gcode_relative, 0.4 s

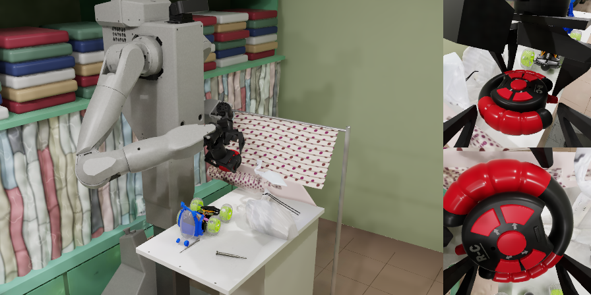R 313 -14 167, -6 55 -84, 100 -3 -9, 81. L 294 41 207, 51 -62 -59, -84 -50 -21, 89. Camera 1270 -1450 882, -53 78 -34, 83 56 0

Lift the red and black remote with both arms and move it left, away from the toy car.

T1 G91 G1 X1.9 Y-4.6 Z-43.5 A-3.7 B-1.6 C1.2 S71.4
T2 G91 G1 X-0.7 Y6.6 Z21.0 A-0.1 B0.3 C0.9 S90.0
